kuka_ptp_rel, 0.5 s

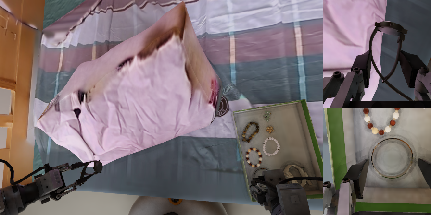R joints -37 11 -37 113 96 -37 29, 312 -346 26, 19 4 -98, 20 -98 0, 67. L joints 146 1 -85 -130 -53 28 16, 321 188 182, 29 -50 -81, -87 -50 1, 38. Camera 457 -201 703, 12 29 -95, 4 -96 -28

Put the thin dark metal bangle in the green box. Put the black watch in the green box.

R: PTP_REL {A1 7.82, A2 -8.32, A3 1.49, A4 12.59, A5 6.85, A6 -4.19, A7 2.17}
R: GRIP(66.7)
L: PTP_REL {A1 1.04, A2 28.60, A3 -2.50, A4 12.74, A5 0.79, A6 -7.06, A7 9.44}
L: GRIP(25.3)
